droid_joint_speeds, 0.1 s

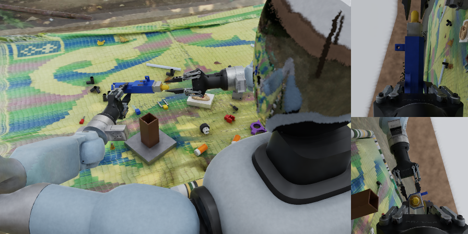R joints 6 43 -46 83 1 39 -9, 585 16 252, 26 96 -9, 35 -1 94, 27. L joints -32 -32 91 -98 -7 1 -32, 650 134 226, 83 -56 -3, -13 -14 -98, 36. Camera -243 272 883, 71 -24 -66, -32 -95 0

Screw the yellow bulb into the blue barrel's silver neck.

[0.00, 0.00, 0.00, 0.00, 0.00, 0.00, 0.00, 0.76, 0.00, 0.00, 0.00, 0.00, 0.00, 0.00, 0.00, 1.00]
